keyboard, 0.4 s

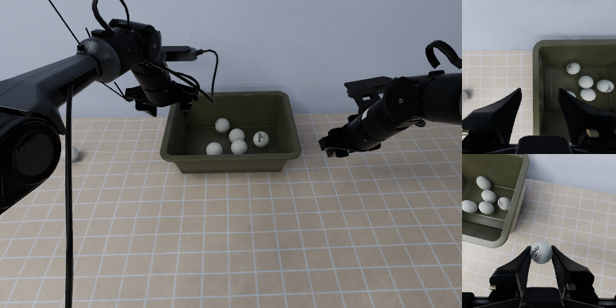R 215 417 411, -12 89 45, 97 0 25, 39. L -146 391 514, 1 91 42, 100 0 -2, 65. Camera 519, -2 72 69, 100 2 0

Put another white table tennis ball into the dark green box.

R> a35 r16 w25 i4 q3 j1 x4 L> a36 f2 w3 q2
